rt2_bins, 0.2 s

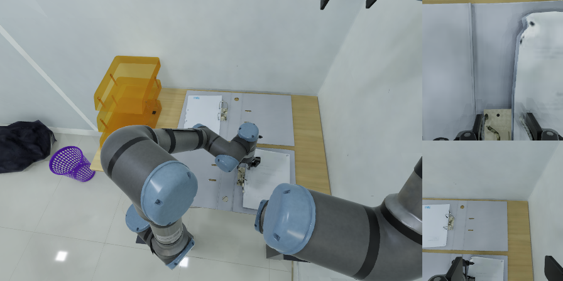R 374 -227 734, 48 -1 -87, -1 -100 1, 88. L 298 -57 31, 0 0 -100, -5 -100 0, 51. Camera -136 -15 1004, 50 12 -86, 10 -99 -7

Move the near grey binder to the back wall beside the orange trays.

0 128 128 128 128 128 128 0 130 128 135 132 128 129 224
